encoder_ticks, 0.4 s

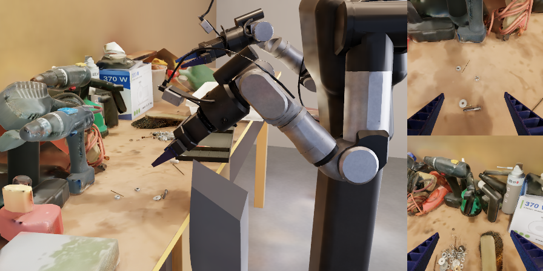R joints 5 -38 -29 -136 -60 56 -95, 438 -317 229, 92 26 -28, 28 -96 1, 103. L joints -8 8 6 -138 15 86 92, 431 207 99, 77 -14 -62, -17 -99 1, 90. Camera 289 1148 459, 5 -95 -31, -100 -5 0
2102,1618,1717,499,1368,2683,963,103,1955,2142,2115,483,2214,3025,3094,90

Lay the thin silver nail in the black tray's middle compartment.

2102,1618,1717,499,1368,2683,963,103,1852,2211,1990,529,2206,3135,3035,55
